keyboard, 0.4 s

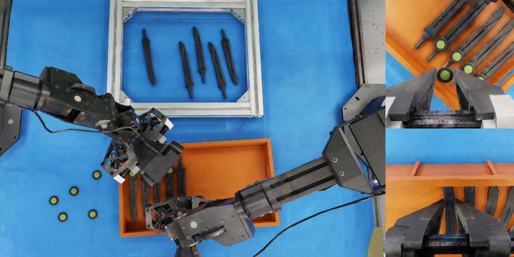R 14 769 -25, 0 99 11, -100 1 -7, 12. L -53 728 76, 32 91 -27, -65 1 -76, 20. Camera 787, 4 98 19, 100 -4 0

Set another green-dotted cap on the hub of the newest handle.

R> x7 L> d20 f6 s3 x7
